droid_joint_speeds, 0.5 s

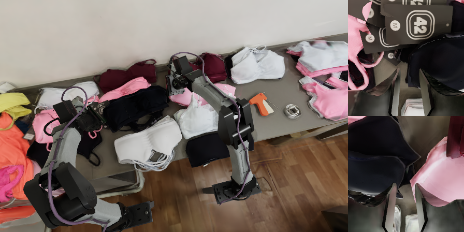R joints 15 129 110 -34 -16 15, 517 -51 85, 48 41 -77, 19 -91 -36, 29. L joints 15 104 72 -22 18 -13, 433 304 84, 62 -15 -77, 25 -90 37, 29. Camera 51 31 802, 42 -10 -90, -22 -97 0

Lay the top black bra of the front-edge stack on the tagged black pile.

[0.00, 0.00, -0.02, 0.03, 0.00, 0.01, 0.66, 0.00, 0.00, 0.00, 0.00, 0.00, 0.01, 0.65]
